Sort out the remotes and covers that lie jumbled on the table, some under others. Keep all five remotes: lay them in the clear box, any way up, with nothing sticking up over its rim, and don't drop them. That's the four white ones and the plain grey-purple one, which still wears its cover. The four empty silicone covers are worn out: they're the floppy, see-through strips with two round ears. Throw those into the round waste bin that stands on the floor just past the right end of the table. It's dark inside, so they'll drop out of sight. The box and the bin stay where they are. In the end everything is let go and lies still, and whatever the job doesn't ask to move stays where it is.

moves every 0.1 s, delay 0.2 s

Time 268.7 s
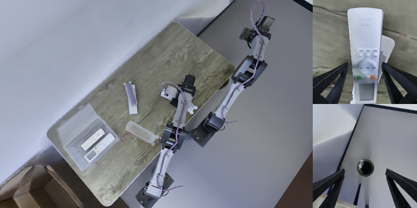C574 R654718429535577554585498447088 L533744328475596514541497591075

hold
hold
L500501500500500500471
L500501500500500500471
L500501500500500500485
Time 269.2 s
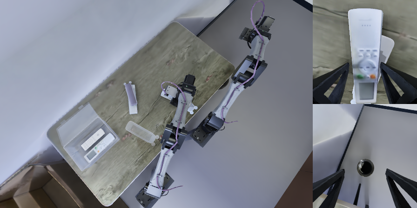C574 R654718429535577554585498447088 L533744328475596514541498591062

L499501499499500501488
L499501499499500501488
L500501499499500500488
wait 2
L500495500
L500489501
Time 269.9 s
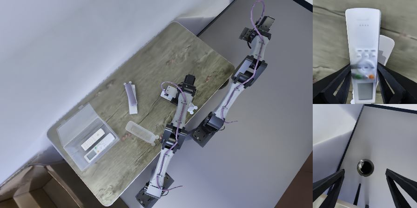C574 R654718429535577554585498447088 L533743328475596513541498591052

L500478502503500499490
L500471500504500499490
L499463498506500499490
L500448501509500498490
L501451504510500498490
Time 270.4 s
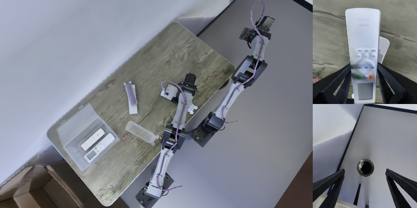C574 R654718429535577554585498447088 L533739328476596514542497591052

L501464506508500498490
L500481504505500499490
L499492503
L499493504
L499493504
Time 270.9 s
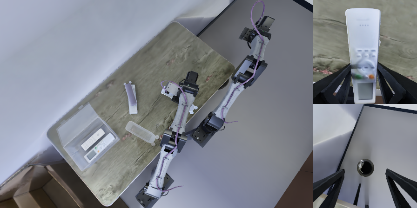C574 R654718429535577554585498447088 L533728328477595519542491590052

L499493503
L499493503
L499493503
L499494503
L499496502
L499499501
hold
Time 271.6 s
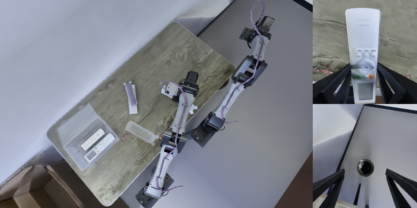C574 R654718429535577554585498447088 L533727328478595521542490590052

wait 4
L486498500499497501490
L473496501498494501490
R490501501499498500500 L461493500498492501490
R481501502498496500500 L451490500498489501490
R473502502498495501500 L449488499498489501490
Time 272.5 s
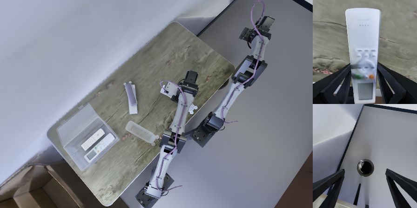C574 R654718429535576554585498447088 L531726328477595521540490591052

R463502501496493501500 L452487496497489501490
R457496499496492501500 L455489492497490501490
R455486498497492500500 L456489491496490501490
R468478497500494500500 L469490492498493500490
R469476495500494499500 L468489491498492500490
